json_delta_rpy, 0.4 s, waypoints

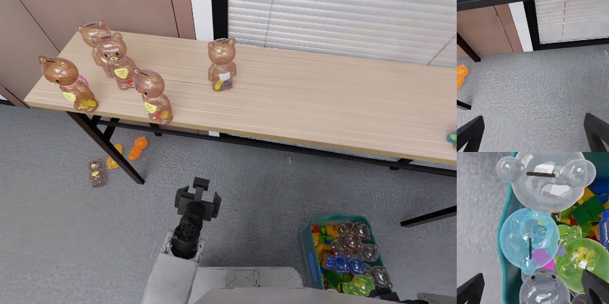R 39 -487 326, -11 17 -98, 98 17 -8, 89. L 398 144 606, 79 -8 -60, -20 -97 -13, 89. Base. Camera 159 58 1321, 48 0 -88, 0 -100 0

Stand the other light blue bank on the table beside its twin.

{"right": {"position": {"x": -1.9, "y": -14.9, "z": -12.0}, "rotation": {"roll": -1.2, "pitch": -0.2, "yaw": -0.1}, "grip": 1.00}, "left": {"position": {"x": 0.0, "y": 0.0, "z": 0.1}}, "base": {"forward": -0.3, "left": -0.2, "turn_left": 0.0}}
